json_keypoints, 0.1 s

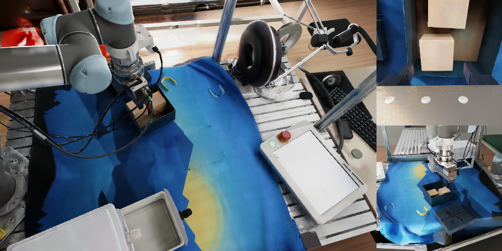R 455 203 108, 0 0 -100, 39 -92 0, 69. Camera 478 -272 815, 17 43 -89, 97 -24 7
{"arm": {"points": [455.4, 203.1, 227.8, 438.1, 244.1, 107.8, 472.6, 162.2, 107.7]}}

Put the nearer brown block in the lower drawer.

{"arm": {"points": [454.9, 203.4, 218.8, 437.1, 244.4, 98.9, 471.7, 162.1, 98.8]}}
